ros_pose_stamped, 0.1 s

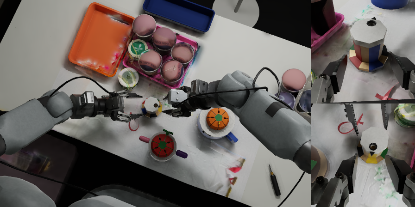R 377 99 98, -17 56 -81, 96 29 0, 41. L 359 175 39, 40 -72 -56, -87 -49 1, 57. Camera 141 41 1317, 19 7 -98, 36 -93 0
right_pose: {position: {x: 0.3774, y: 0.0994, z: 0.0979}, orientation: {x: -0.568, y: -0.764, z: -0.181, w: 0.247}}
right_gripper: {position: 0.0407}
left_pose: {position: {x: 0.3587, y: 0.1754, z: 0.0389}, orientation: {x: 0.765, y: -0.443, z: 0.402, w: 0.239}}
left_gripper: {position: 0.0566}

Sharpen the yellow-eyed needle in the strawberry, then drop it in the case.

right_pose: {position: {x: 0.3829, y: 0.0747, z: 0.1090}, orientation: {x: -0.564, y: -0.764, z: -0.186, w: 0.252}}
right_gripper: {position: 0.0201}
left_pose: {position: {x: 0.3516, y: 0.1874, z: 0.0462}, orientation: {x: 0.778, y: -0.436, z: 0.391, w: 0.227}}
left_gripper: {position: 0.0553}
